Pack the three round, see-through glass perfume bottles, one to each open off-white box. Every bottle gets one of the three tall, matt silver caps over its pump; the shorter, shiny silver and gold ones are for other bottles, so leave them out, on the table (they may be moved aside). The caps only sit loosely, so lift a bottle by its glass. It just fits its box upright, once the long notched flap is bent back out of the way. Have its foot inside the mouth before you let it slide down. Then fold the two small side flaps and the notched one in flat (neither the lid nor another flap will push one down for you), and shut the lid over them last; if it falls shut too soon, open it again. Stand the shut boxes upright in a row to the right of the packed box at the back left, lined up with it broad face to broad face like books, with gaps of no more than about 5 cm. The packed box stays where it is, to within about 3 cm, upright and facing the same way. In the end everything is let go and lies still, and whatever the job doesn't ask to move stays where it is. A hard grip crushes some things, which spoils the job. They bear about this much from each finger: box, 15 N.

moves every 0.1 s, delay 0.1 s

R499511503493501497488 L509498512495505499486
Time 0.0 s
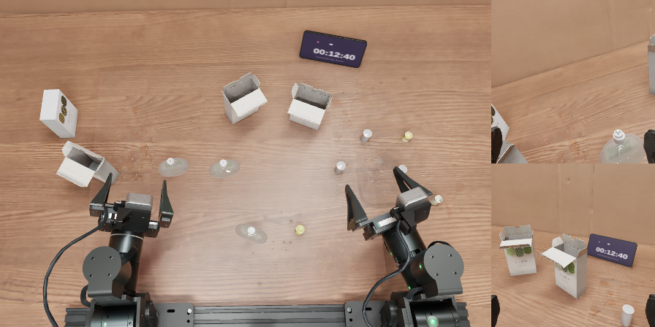C571 R554681304463505593593502537094 L448685305504510599596529493094

R499522507486503494488 L518496524489510497486
R499521507487503494494 L518497523488510497493
R501514508489504493488 L522481526491512497486
R501509509490504492488 L526470531494514496486
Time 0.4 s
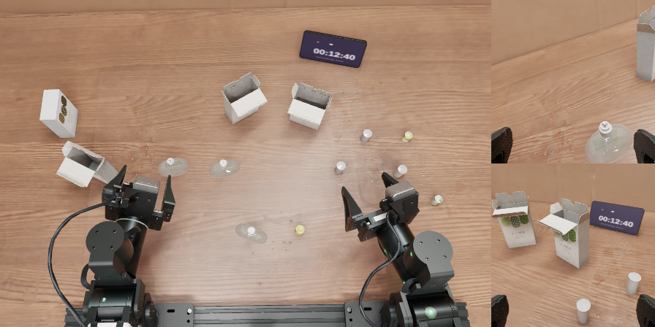C571 R553692305464523591593505536079 L452690310510526596595525483078

R501504509493503493494 L524471528495513497493
R501505511492504493487 L525474529494514497486
R500508513490504494487 L528476532492516498487
R499504512492503495494 L524476528495514498493
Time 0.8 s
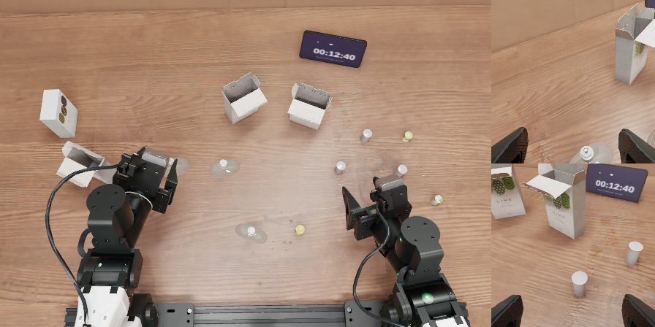C571 R553700307468540586594505532061 L458688318522539589593519469058

R499508511491503495488 L526479528495515499487
R498511512489502494488 L530481530493517500487
R497505512492502495494 L525479527496514500493
R498495511499502498500 L526481528496515501486
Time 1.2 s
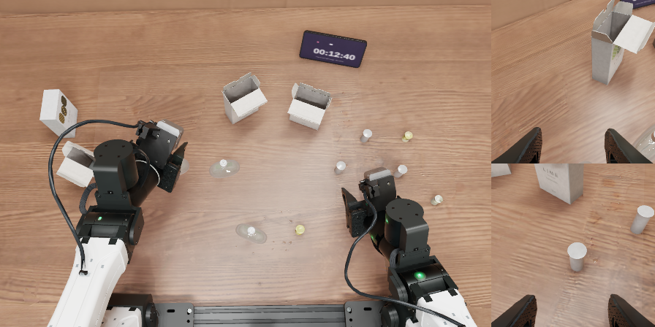C571 R553710308474559576595503530047 L465688327534552578588511454043

R498485511505501500500 L529485530493516501487
R498482511506501501500 L524484526496514501494
R497484509505501500500 L526485527497515501487
R497484509505501500500 L529486530495517502487
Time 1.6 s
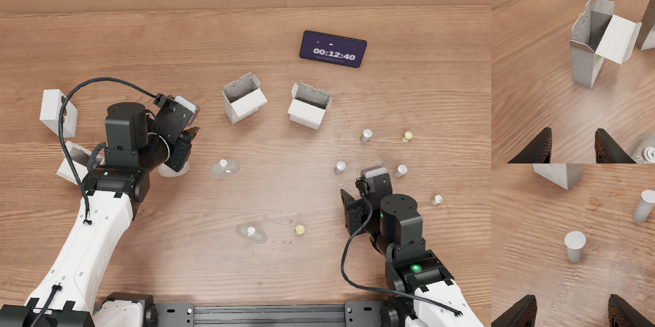C571 R553712308475561575596503529047 L471689333542563565582505442027

R497484509505500501500 L534489537492520503484
R499487508504501501500 L534490538492520504490
R499492504 L526486529498516502500
R500496502 L524486527501515502500
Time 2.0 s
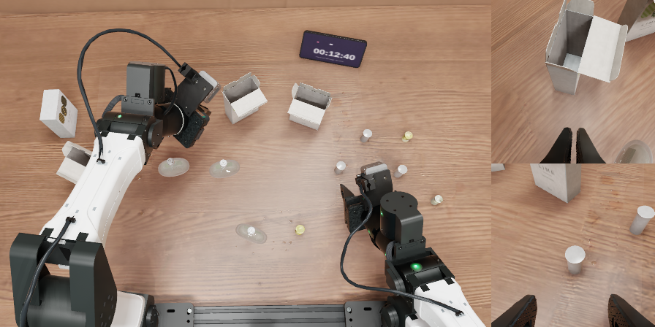C571 R553708310475559577596502529047 L479691342549574546571497430006

R500498501 L522487523499514502500
L523489526499514502500
L519490521501511501500
L516490519502510501495
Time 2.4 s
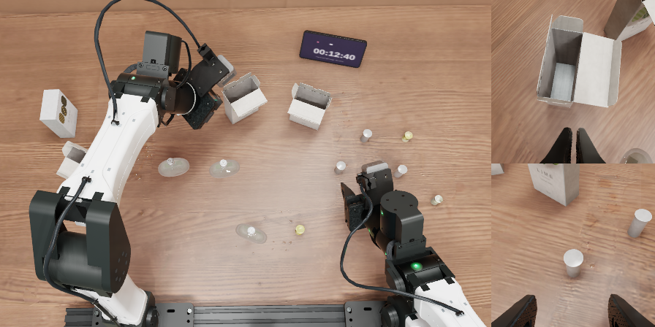C571 R553708310476558578596502528047 L484691347551579534562493422006

L514489517501509501495
L513490518501508501500
L512491516501507500500
L511492515501506500500
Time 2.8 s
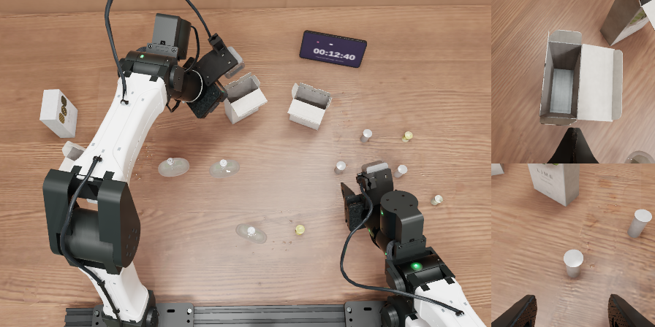C571 R553708310476558578596502528047 L487691351550582527557492418000

L511492515501506500500
L512492515501506500500
L510492513502506500500
L508493511503504500500
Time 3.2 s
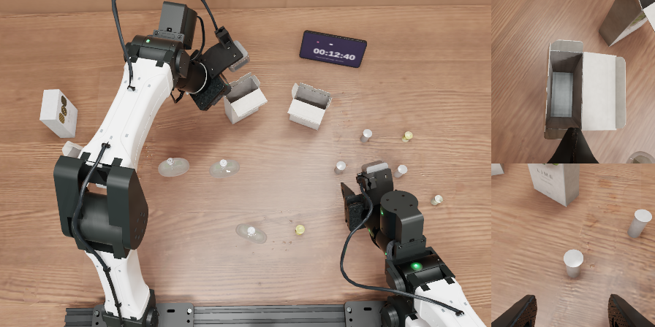C571 R553708310476558578596502528047 L488691353549584522554490416000

L507492508504503499500
L506493507503502499500
L506493507503502499500
L505493507503502499500
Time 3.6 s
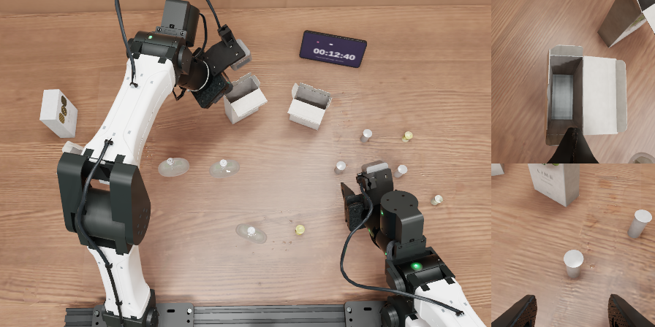C571 R553708310476558578596502528047 L489691354550584521553490416000

L504494505502502499500
L503497503
L502499501
hold
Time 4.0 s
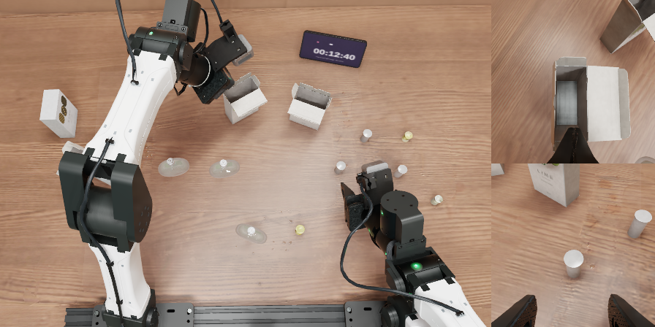C571 R553708310476558578596502528047 L490689356550584523552492415000

hold
hold
hold
hold
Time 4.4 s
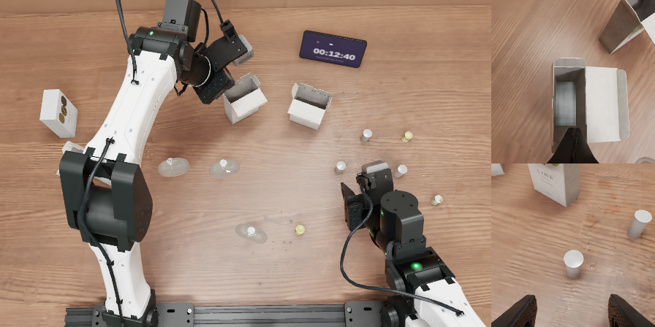C571 R553708310476558578596502528047 L490689356550583522551492414000

R496506512 L508502505500498500506
R493513524 L515505510500497501500
R492524528497500499500 L522506512500496500500
R494533523494500498500 L522506513500495500500
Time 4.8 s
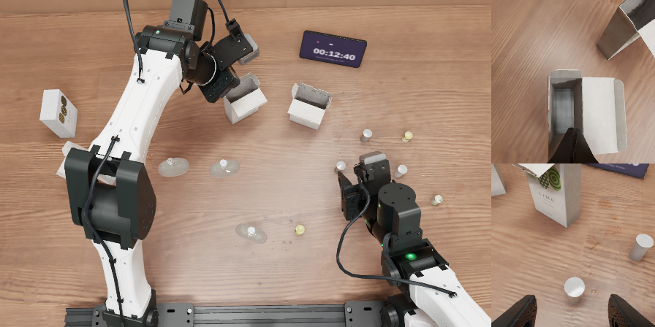C571 R551707317475554580596502529047 L494690357551583522550492414000

R496530519496500499495 L512512509499495501500
R497529515497500499495 L504518506499496502500
R500528505496500499493 L498520505499496502500
R501526499496500499495 L495522504499496502500
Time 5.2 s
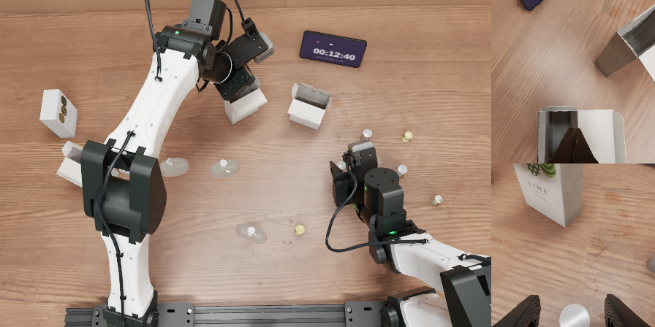C571 R548715324475556579596502529041 L500692360553582523550492414000

R502517497497500499500 L493526498496495503500
R503514494496500499500 L491528495494495504500
R503510494497500499500 L492520495495496503500
R503510494497500499500 L495510498498497502500
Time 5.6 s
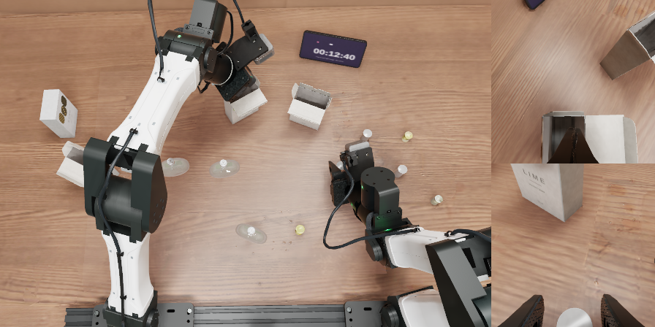C571 R548718325475556579596502529038 L500695360552582524551492414000

R503510494497500499500 L495507498499498502500
R503510493497500499500 L495508498498498502500
R503509494497500499495 L495508498498498502500
R503507494497500499495 L495508498498497502500
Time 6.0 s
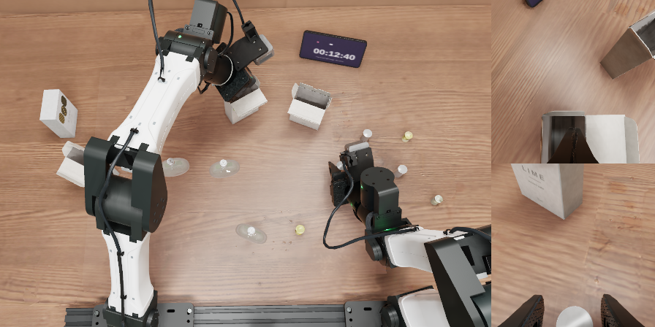C571 R548719325475556579596502529036 L500695360552582524551492414000

R503506494498500499493 L495508498498497502500
R503505495498500499493 L495508498498497502500
R502504497499500499493 L495508498498498502500
R501502499499500499493 L496506498
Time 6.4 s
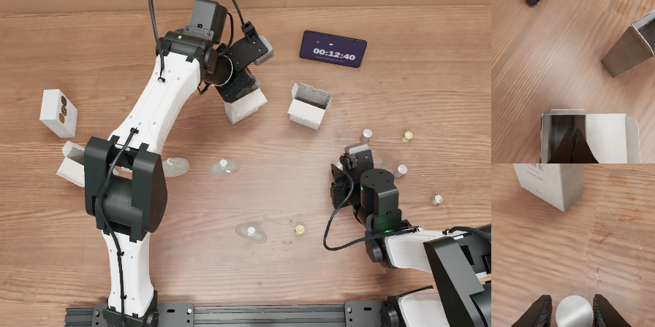C571 R548720324475558578596502529027 L500696360552582524552492415000

R501502499499500499493 L497503499
R501501499500500499493 L497502500
R500499500501500500493
R500499500500500500493
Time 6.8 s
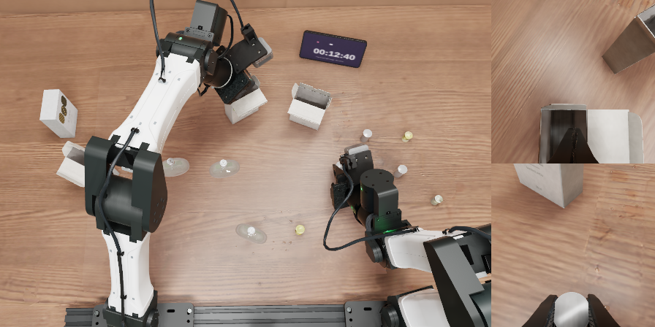C571 R549721324475559577596502529019 L499697360550583523553492415000

R500499500500500500495
R500499501500500500506
L500508500
L500514500
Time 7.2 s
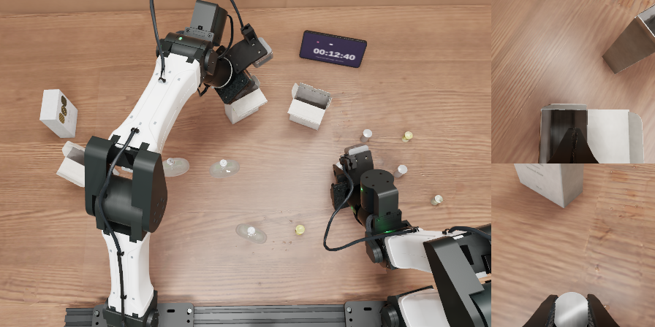C571 R549721324475558577596502529019 L499698360550583523553492415000

L499517499498500500500
L499511499
L500511500498500498500
L500511500497500497500
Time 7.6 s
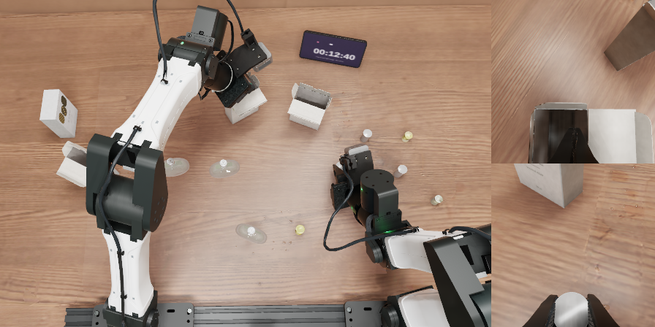C571 R549721324475559577596502529019 L499701360550583523553491415000

L500511499497500497500
L501506502493500493500
L502500504489500490500
L503496506491500490500
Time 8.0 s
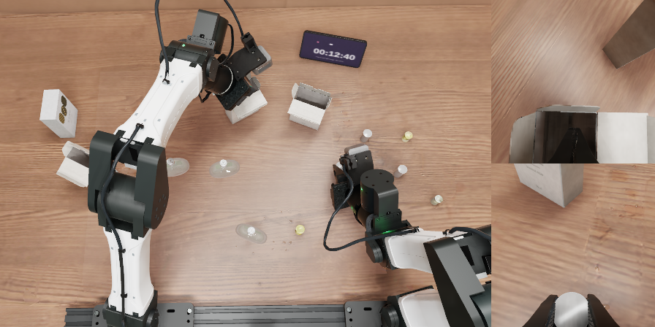C571 R549721324475559577596502529019 L499705359552584518553486416000

L506492508492500490500
L509491504490500490500
L508491505493500491500
L506492506498500493500
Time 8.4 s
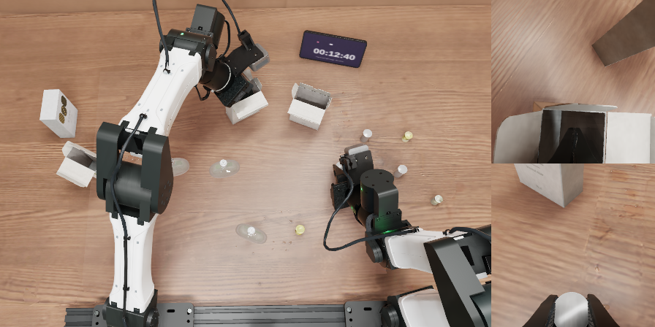C571 R549721324475559577596502529019 L500706358556582508552472419000

L504492505500500495500
L503492505501500496500
L503492505501500496500
L503492505501500496500
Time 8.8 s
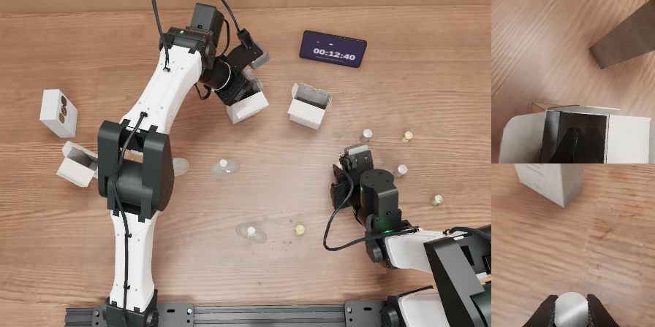C571 R549721324475559577596502529019 L501705359558581506552469420000

L502493505501500497500
L500495504
L499497502
hold
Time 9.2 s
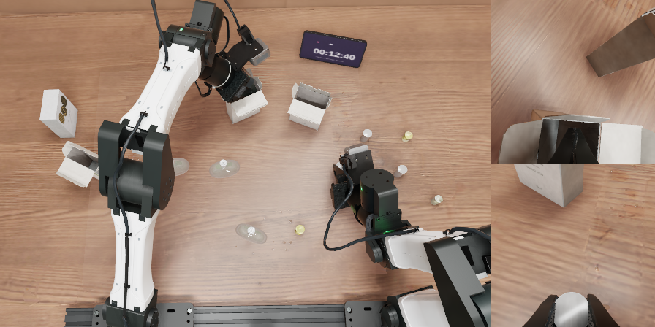C571 R549721324475559577596502529019 L501704360561579507551468420000

hold
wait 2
R494479502502500501500 L492486500502501500500
R489458504504501501500 L485472499503502499500
R476453502506495502500 L485467501504502499500
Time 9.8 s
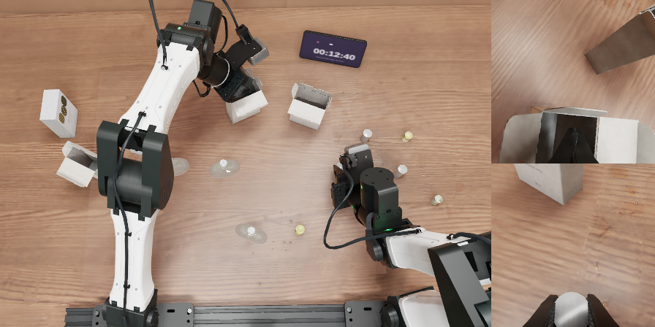C571 R549720323476561575596502529019 L500702359560579505551467421000

R463456503508490504500 L489467503505502499500
R458472496504486503500 L495470501504502499500
R468484495502490502500 L499478500504503499500
R465485495501491502500 L494478499504498501500
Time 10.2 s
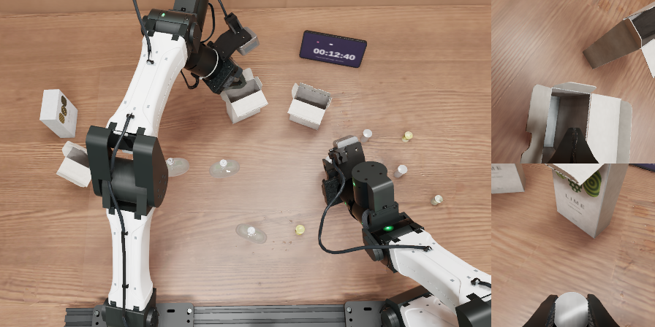C571 R540709323468558575592501538019 L496694359561579506551466421000

R459487494500490501500 L488475496503494503500
R456486494500490501500 L485470493502491505500
R457485495501491502500 L481467491503487506500
R458488494500491501500 L479469489504485506500
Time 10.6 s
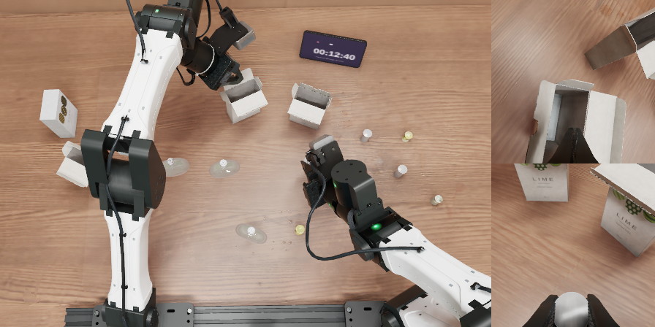C571 R527705320459558570587501550019 L494690359560580509555467423000

R457489492499491501500 L477475489504483506500
R467492494499493501500 L480484490502486505500
R466491494500493501500 L480486490501486505500
R463491493499491501500 L479487490501485505500
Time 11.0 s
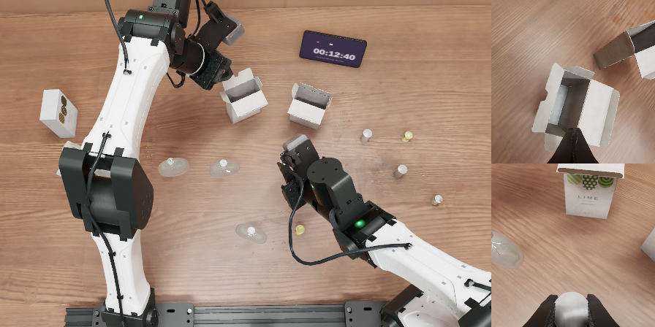C571 R516701318451558565580501559019 L489683358555581520566472431000

R456489491499489501500 L477485488501484506500
R464491493500491501500 L480484490502486505500
R462492491499490501500 L479482490502485505500
R459494488498488500500 L476483489502483506500
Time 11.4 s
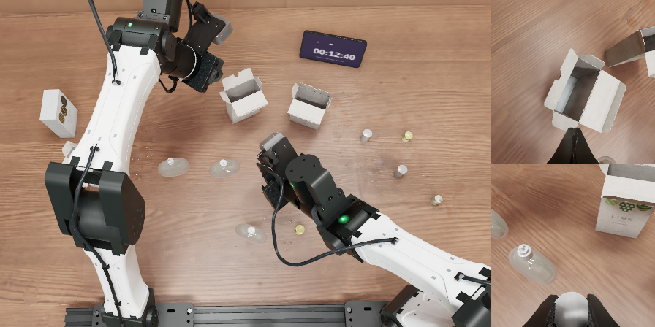C571 R505697317445558561575501567019 L484680356550583526576474440000

R455492488499486500500 L474483488501482506500
R467494490499490501500 L470481486502479507500
R481499492500493501500 L466481485502476508500
R490502493499496500500 L463485482501473508500
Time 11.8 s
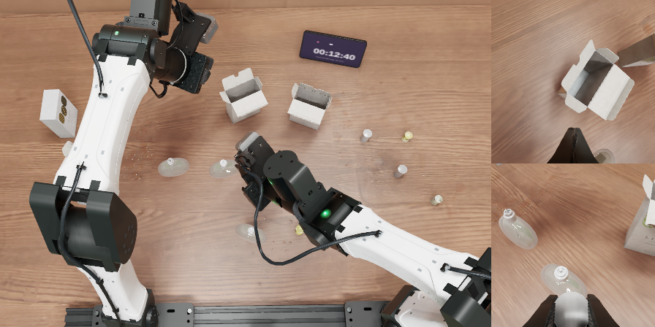C571 R495695315440558555568501573019 L478676353541585534585477453000

R491503494499496500500 L461488482501472508500
R492503494499497500500 L460494481500471508500
R492503494499497500500 L459498481499471508500
R493501496 L459502480498471508500
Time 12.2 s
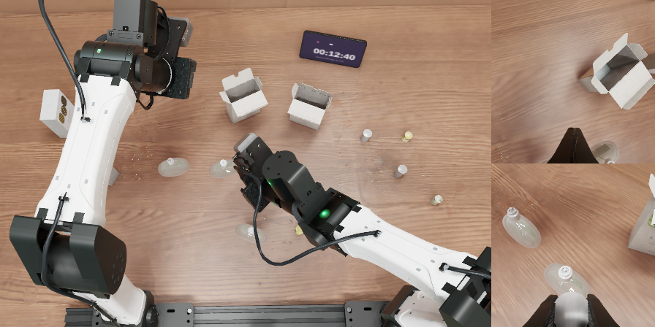C571 R494695315439559554567502574019 L469673348528587541595481476000

R495500498 L458505479499470509500
R497499499 L458506478499470509500
L458507477499470509500
L457507477499471508500
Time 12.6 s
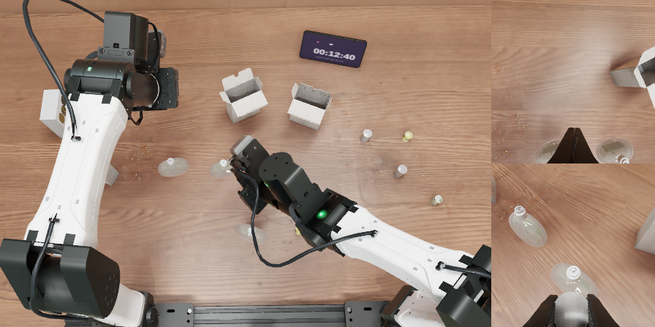C571 R493696314438559552566502575019 L459675343511590543599486503000

L458508476498471508500
L458508476498471508500
L459508475498471508500
L459508473497471508500
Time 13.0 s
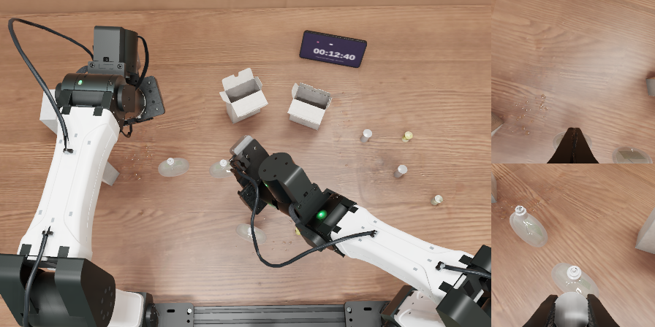C571 R493696314438559552566502575019 L448678338496591540595491530000

L459507472497471508500
L459511473496471508500
L459515473494471508500
L460515472494472507500
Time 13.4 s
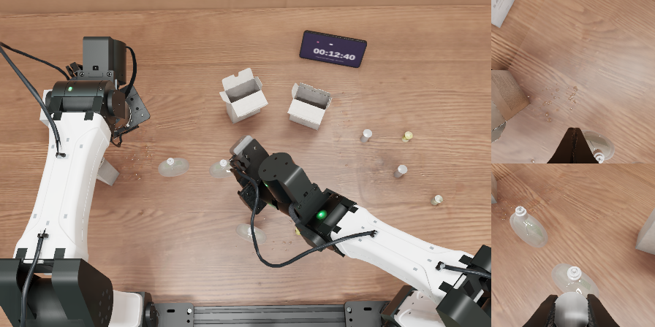C571 R493695314438559552566502575019 L438682332483593532584497554000

L462514474495473507500
L472512479495480506500
L475510481495482506500
L476510482495483506500
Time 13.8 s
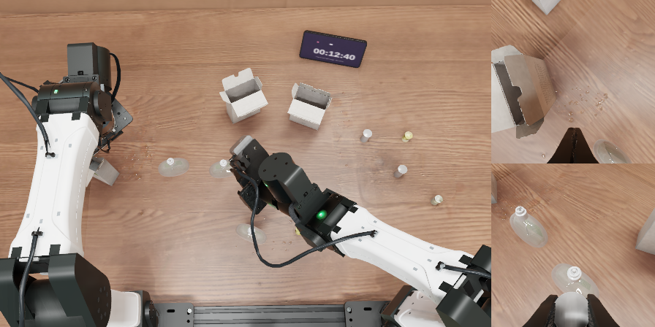C571 R493695314438559552566502575019 L429684327474594523569501573000

L475509483496484506500
L479506485497487506500
L482506486497488506500
L484506486496490505500
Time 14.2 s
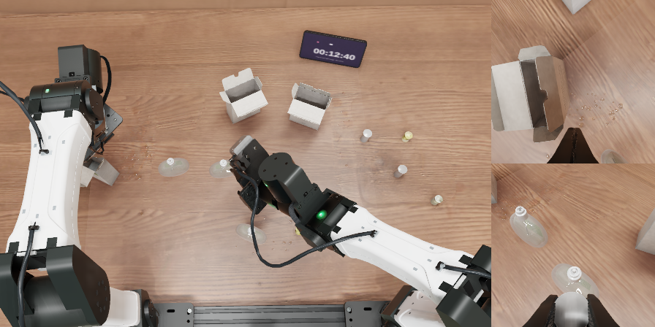C571 R493695314438559552566502575019 L424686324471594517558503581000

L485506486496490504500
L485505487497490504500
L485504488497491504500
L486504489497491504500
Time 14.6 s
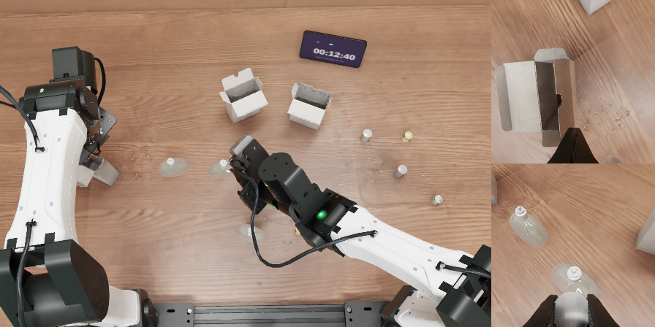C571 R493695314438559552566502575019 L421687323470595513550504586000

L488503491498493505500
L491501493499496505500
L492499494498498505500
L492500492498498505500
